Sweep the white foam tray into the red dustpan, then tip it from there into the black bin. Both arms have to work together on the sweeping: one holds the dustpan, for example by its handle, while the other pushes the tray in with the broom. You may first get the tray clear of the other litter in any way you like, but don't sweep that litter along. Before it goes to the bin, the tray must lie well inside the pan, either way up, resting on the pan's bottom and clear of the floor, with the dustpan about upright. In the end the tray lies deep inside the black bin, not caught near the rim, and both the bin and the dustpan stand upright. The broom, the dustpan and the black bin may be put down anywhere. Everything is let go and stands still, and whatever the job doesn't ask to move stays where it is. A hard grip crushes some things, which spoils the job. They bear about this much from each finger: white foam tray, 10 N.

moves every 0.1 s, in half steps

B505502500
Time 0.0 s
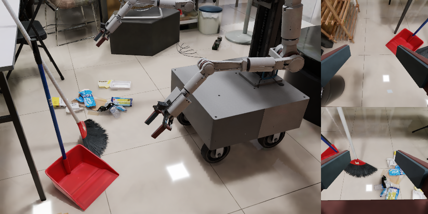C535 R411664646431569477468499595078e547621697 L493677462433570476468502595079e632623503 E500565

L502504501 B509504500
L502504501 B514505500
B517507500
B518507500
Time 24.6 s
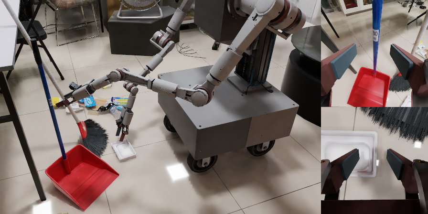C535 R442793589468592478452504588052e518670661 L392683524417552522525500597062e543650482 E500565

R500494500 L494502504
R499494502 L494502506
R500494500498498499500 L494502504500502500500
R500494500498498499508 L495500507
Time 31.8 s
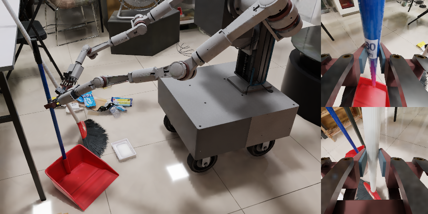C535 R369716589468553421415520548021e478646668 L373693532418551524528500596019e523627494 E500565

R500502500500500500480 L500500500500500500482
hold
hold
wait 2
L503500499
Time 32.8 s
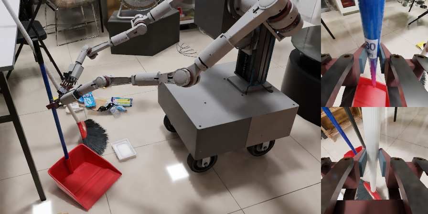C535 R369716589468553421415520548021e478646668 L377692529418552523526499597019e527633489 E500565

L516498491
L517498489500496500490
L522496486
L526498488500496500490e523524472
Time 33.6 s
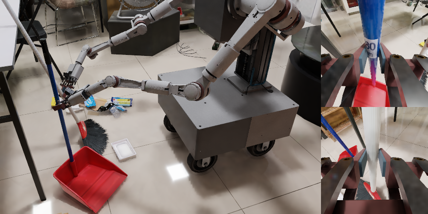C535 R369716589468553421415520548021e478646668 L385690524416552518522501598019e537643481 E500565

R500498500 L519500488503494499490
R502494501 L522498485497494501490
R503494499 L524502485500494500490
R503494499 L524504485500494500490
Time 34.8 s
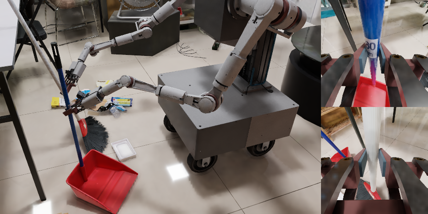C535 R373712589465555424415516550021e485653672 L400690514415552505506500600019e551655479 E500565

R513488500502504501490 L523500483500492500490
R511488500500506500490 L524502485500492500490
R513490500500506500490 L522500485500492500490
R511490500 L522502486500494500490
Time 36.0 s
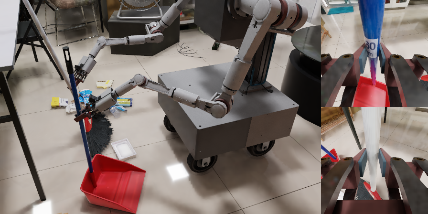C535 R384704589451558434422506563021e502664680 L414691503416552487484500599019e564664484 E500565

R525490500503508503490 L522500486500490500490
R527490501503508503490 L520500486500490500490
R528490499505508504490 L520500486500490500490
R526490499505508504490 L520500486500490500490
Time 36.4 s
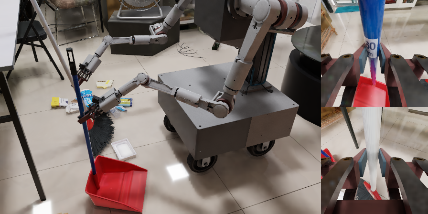C535 R388702590446558439425501567021e508667681 L418691500417552481478500598019e566666487 E500565

R526488499503508503490 L520500486500490500490
R528490499503508503490 L520500486500490500490
R528490499503508503490 L520500486500490500490e508504496
R526490499503508503490 L519498488500490500490e506504496
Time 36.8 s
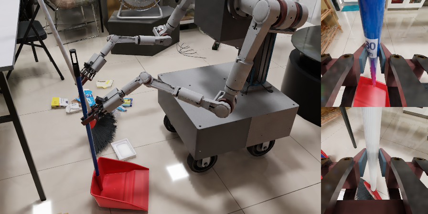C535 R394700590441559444429496571021e514669681 L422691498419552475470500596019e569667489 E500565

R526488499503510503490 L517498489499490502490
R528488499503510503490 L518500485498490499490
R526490499503508503490 L520500486500490500490
R526490499503508503490 L517498487502490501490
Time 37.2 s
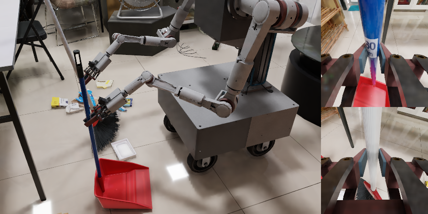C535 R400697590435559451435491575021e522672678 L426691494421552468462500593019e570668490 E500565

R526488499503508503490 L517500487500490500490e503502497
R517492500 L511500493e498500487
R515492499501506503490 L509498493500494500490
R521490501503508503490 L515498488500492500490
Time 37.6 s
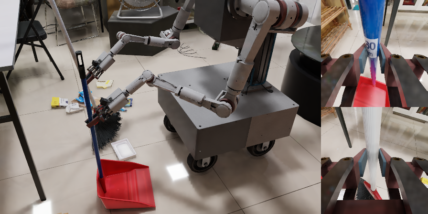C535 R404695590432558456439487578021e527673675 L429690492423552463457500590019e570668490 E500565

R528490499505508504490 L517500487500490500490
R526488499503510503490 L517500487500490500490
R527488497503508503490 L517498489500490500490e499500497
R528488499503508503490 L517498489498490499490e496500494
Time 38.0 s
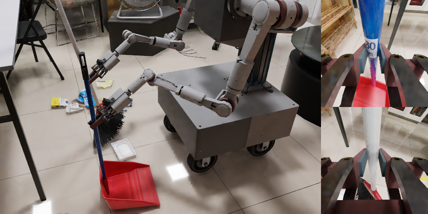C535 R409693590428558462444483581021e534674671 L432691490426552458451500587019e571668492 E500565

R528490499503508503490 L514498490499490502490
R515494499 L509500493
R518496496501506503490 L511500493500494500490
R526496499505508504490 L515498488500490500490
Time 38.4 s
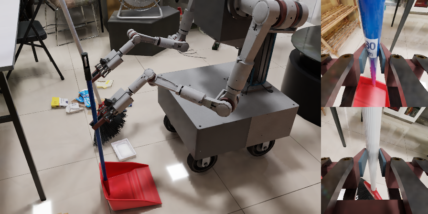C535 R413691591424557468449478583021e540675667 L435691488428552453445500584019e571668493 E500565

R530498498505508504490 L517498489500488500490e493498495
R529496497503510503490 L517500489500488500490e491496490
R530496498503510503490 L515498488500490500490
R529496497503508503490 L517498487500490500490
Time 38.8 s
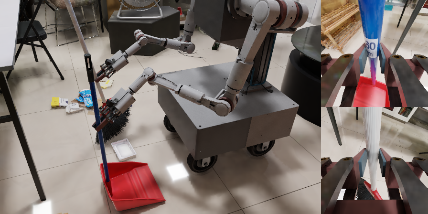C535 R419691591420556476455473585021e549674661 L438691486433552447438500578019e570668493 E500565

R524498498504506501490 L514498490498492499490
R522502499504506501490 L511500493500492500490
R526506499503508503490 L513500492500490500490e492496493
R528508499503510503490 L516500491500488500490e489496490
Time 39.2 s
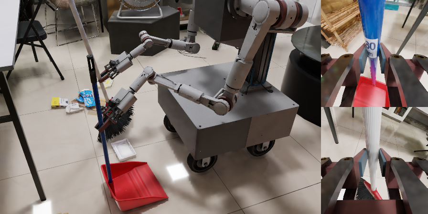C535 R424691591418555483461469587021e555673658 L441691484437552442432500573019e569668494 E500565

R530508498504510501490e522498491 L514496490499490502490
R528508499506508502490e513500498 L514498490499490502490
R526506499505508504490 L515500488500490500490
R523506500506508502490 L513498492500492500490
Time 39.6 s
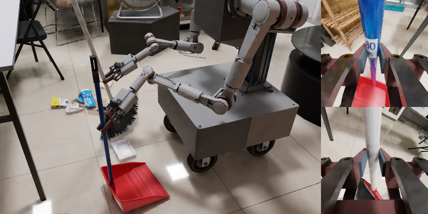C535 R429693591416554490466464587021e560673656 L443691482441552438428500569019e568667495 E500565

R524508498502508501490e504500499 L513498492500490500490e486494493
R524510498504508501490e499504508 L516500491500486500490e482492491
R524508498506508502490 L516498491498486499490
R525508500506508502490 L517498489500488500490
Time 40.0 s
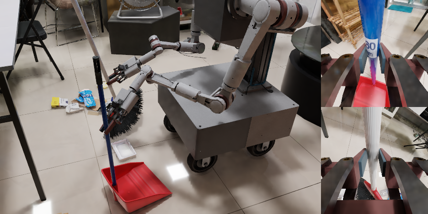C535 R434695592415553497472460587021e562672655 L447691480447552433421500562019e565666495 E500565

R529510497503508503490e504502501 L517498489500488500490
R518508498504506501490e487506512 L513498492500490500490
R511504498504504501490 L515500493500488500490e484492497
R513502500503504503490 L524500487500480500490e479490499
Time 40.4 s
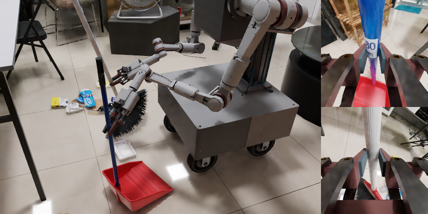C535 R439696591415552503478458588021e562673655 L451691478455552427415500552019e563665497 E500565

R515504499501504503490 L524496487500478500490
R511504500e481506510 L515498493500486500490
R504502499e471508515 L517498493499486502490
L527498488500478500490e478488503
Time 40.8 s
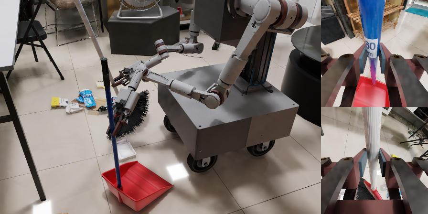C535 R441697591414552505479457588021e560673657 L456691476466552422408500540019e560663499 E500565

L527500488501476498490e470484500
L511496493497488501490
Re478506509 L513500494499488502490
Re473506512 L525504490500478500490
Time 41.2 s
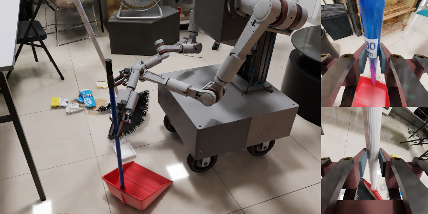C535 R441697591414552505479457588021e558674658 L460691474477552418404500527019e556661500 E500565

L517502495501486498490e479488495
L507504498500494500490e483490481
L504506495497494501490
Re476504508 L505508498500496500514
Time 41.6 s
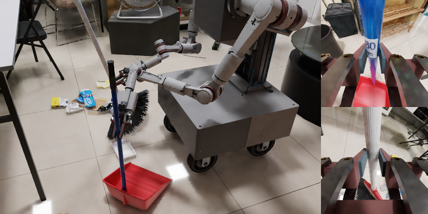C535 R441697591414551505479458588021e557674658 L462692474482552416402500521020e553659500 E500565

Re476504508 L503506499500500500511
L501504498500508500520
L501504498500514500513e517512464
L501508498500522500510e532520450
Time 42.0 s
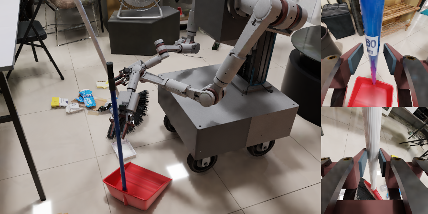C535 R441697591414551505479457588021e555674659 L461693474475552418404500529039e555660495 E500565

L497508497499530502500
Re479504505 L501510498499532502500
Re479504505 L503512499500534500500
L503514499500536500500e577530457
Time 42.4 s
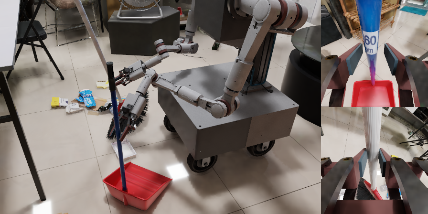C535 R441697591414551505479457588021e553675661 L460695474454551427415499553041e567665483 E500565

L503512497500534500500e580528467
L508516496501532498500
L503514499500534500500
L503512497500536500500e572508447
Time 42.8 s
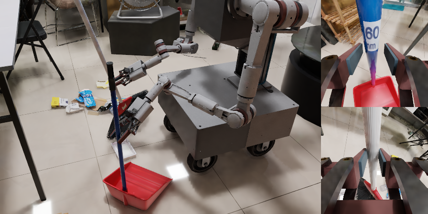C535 R441697591414551505479457588021e553675661 L459697475436551443433499574041e581668471 E500565

Re484502503 L503510497498536499500e575506454
Re484502503 L504512499500532500500
L505512498500534500500
L503510497500536500500
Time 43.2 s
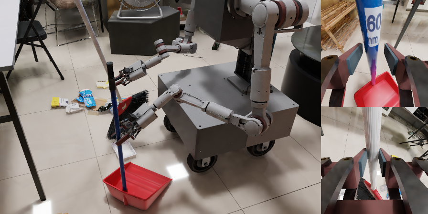C535 R441697591414551505479457588021e552675661 L458699476424551460452499588041e592667460 E500565

L503510497500534500500e554480443
L504506495497518501500e539498484
L506508496500516500500
L502508501500524500500
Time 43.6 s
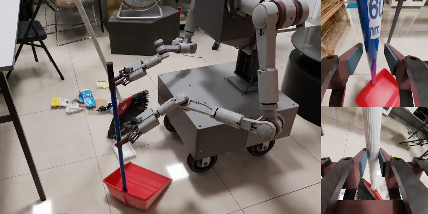C535 R441697591414551505479457588021e551675662 L459702476417551478474498596041e601662449 E500565

L501504496499522502500
Re487502500 L503504499500522500500
Re487502502 L502504501500526500500e520472456
L501504496498522499500e518478468
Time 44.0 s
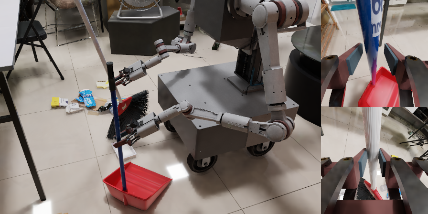C535 R441697591414551505479457588021e550675662 L458702477414551494492498600041e604656438 E500565

L503506497500520500500
L501506498499526502500
L501506498497522501500
L503504499498522499500
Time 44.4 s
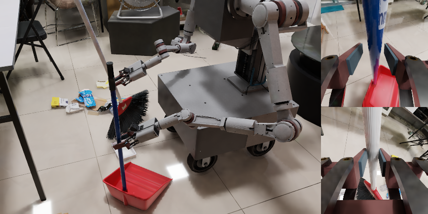C535 R441697591414551505479457588021e550675662 L459704478414550510510498599041e605649430 E500565

L502506501500526500500
L501504496500518500500
L501504496498510499500
L500500500497506501460
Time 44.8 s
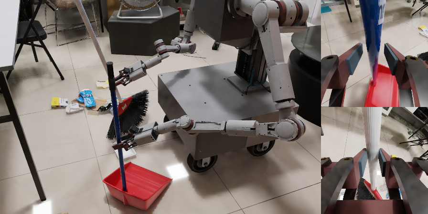C535 R441697591414551505479457588021e550675662 L459705478416550520522498598035e603643424 E500565

L501498498500502500460
L501498498500500500472
L500500500500500500482e504508506
L501500503500500500482
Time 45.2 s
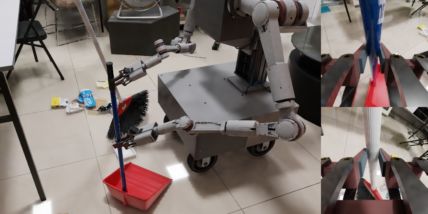C535 R441697591414551505479457588021e550675662 L459705478416550520523498597019e604643424 E500565

L500498500500500500482
hold
hold
hold
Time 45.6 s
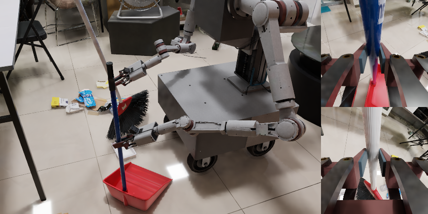C535 R441697591414551505479457588021e550675662 L459705478416550520523498597019e604643424 E500565

hold
L503498499500498500490
L503494499500496500490
L510492497500490500490
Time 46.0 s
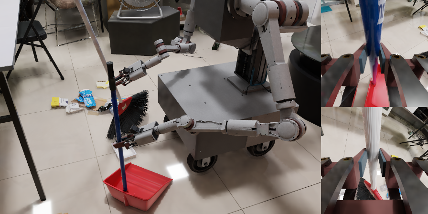C535 R441697591414551505479457588021e550675662 L460704477416551518520499598019e605644425 E500565

L514488496500484500490
L520494497502476501490
L527498497502470501490e541558563
L518502502503482499490
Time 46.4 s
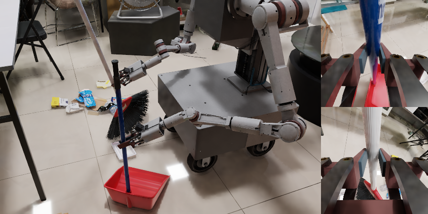C535 R441697591414551505479457588021e550675662 L464703476414551503503500600019e611652434 E500565

L518504504504482499490
L522500497502470501490
L528502504502468501490
L529504508504468499490
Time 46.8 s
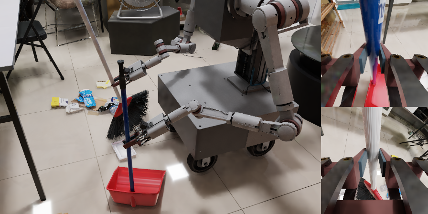C535 R441697591414551505479457588021e550675662 L468703475415551487485500599019e616661445 E500565

L516504508503482499490
L512502508502484501490
L517500506502476501490
L516502510502478501490
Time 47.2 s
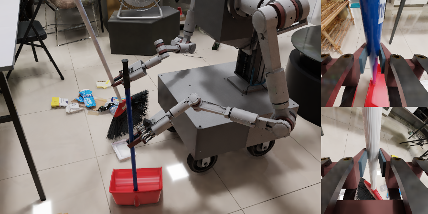C535 R441697591414551505479457588021e550675662 L473703476419551472467500595019e617668460 E500565

L512502513502482501490
L512502513503484499490e492518546
L511502512502484501490
L509502510502484501490
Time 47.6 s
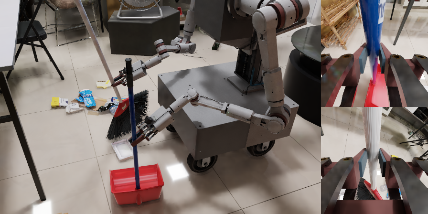C535 R441697591414551505479457588021e550675662 L475703477423551462456501590019e616672471 E500565

L507502509502488501490
L505502510502490501490
L505502510500492500490
L503500510500494500490
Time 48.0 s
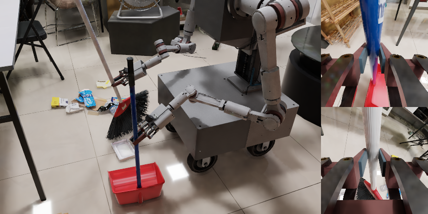C535 R441697591414551505479457588021e550675662 L476704479425551457450501587019e615674477 E500565

L502502507502494501490
L502502507500496500490
L499502508
L499502510500498500490
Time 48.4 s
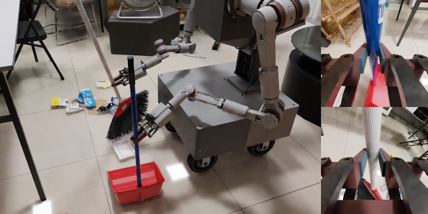C535 R441697591414551505479457588021e550675662 L477703481427550454448501585019e614674481 E500565

L499502508498498499490
L498502506
L498502506
L497502508498500499490
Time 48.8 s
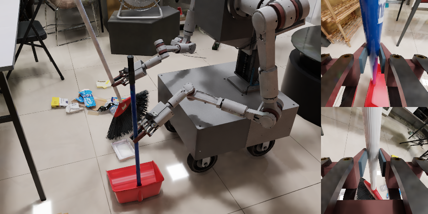C535 R441697591414551505479457588021e550675662 L476703482427550454447501585019e614675482 E500565

L497502508
L498502506
L498502506498500499490
hold
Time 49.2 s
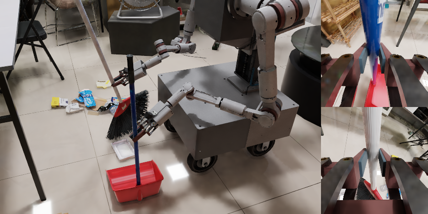C535 R441697591414551505479457588021e550675662 L475703484427549453446501584019e613675484 E500565

hold
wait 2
R501506498
R501510496500498500490
R503516492497494501490
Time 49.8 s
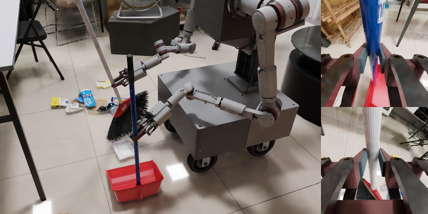C535 R441698590414551504479458588021e550675662 L475703484427549453446501584019e613675484 E500565

R503520491496492501490
R510512489484496497490
R514504486473500493490
R516506484469502491490
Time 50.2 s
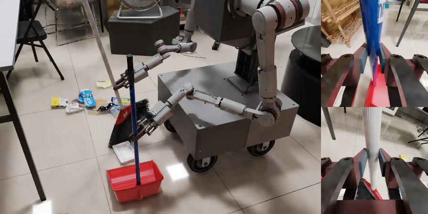C535 R443700587415553494474469591021e552675667 L475703484427549453446501584019e613675484 E500565

R516510484470500489490
R516514484475500491490
R514516486479502495490
R512514483487500495490
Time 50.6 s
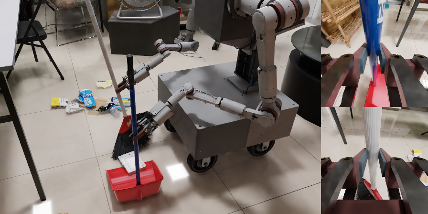C535 R447702583419556484473489596021e555675670 L475703484427549453446502584019e613675484 E500565

R511510481492500497490
R511506476494500498490
R511506476494500498490
R511504476494500498490
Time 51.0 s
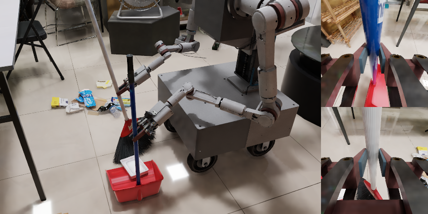C535 R448704579420556481473494596021e556675668 L475703484427549453447502584019e613675484 E500565

R511504476494500498490
R511504476
R511504476494502498490
R511502474494502498490
